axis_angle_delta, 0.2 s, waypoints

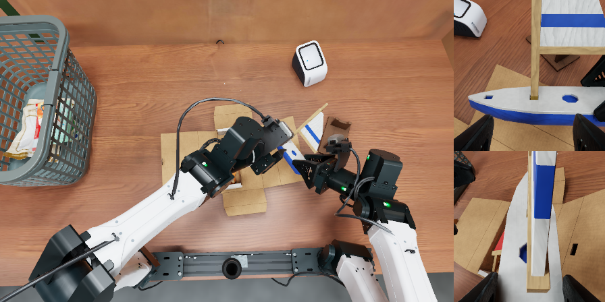R 249 -170 145, 59 67 -46, 43 -74 -52, 44. L 285 -94 192, 44 -70 -56, -85 -52 -2, 53. Camera 60 30 793, 33 -1 -95, -3 -100 0

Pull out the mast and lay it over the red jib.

right position: 0.1 -0.1 0.0; rotation: 0.21 -0.97 0.10 0.7; gripper: 0.0
left position: 0.0 -0.8 0.9; rotation: -0.55 -0.56 -0.62 2.3; gripper: 5.4
